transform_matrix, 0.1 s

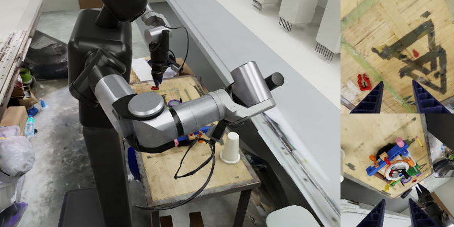R 319 -243 302, -23 57 -79, -88 23 42, 33. L 207 309 86, 1 0 -100, -44 -90 -1, 41. Camera 113 -981 905, 9 78 -62, 99 -12 0
right matrix: -0.420 -0.877 -0.232 0.319 -0.791 0.228 0.568 -0.243 -0.446 0.422 -0.790 0.302; gripper: 0.033
left matrix: 0.898 -0.439 0.013 0.207 -0.439 -0.898 0.002 0.309 0.011 -0.008 -1.000 0.086; gripper: 0.041

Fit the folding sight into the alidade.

right matrix: -0.420 -0.877 -0.232 0.319 -0.791 0.228 0.568 -0.243 -0.445 0.422 -0.790 0.302; gripper: 0.034
left matrix: 0.917 -0.399 0.001 0.196 -0.399 -0.917 0.007 0.362 -0.002 -0.007 -1.000 0.070; gripper: 0.042
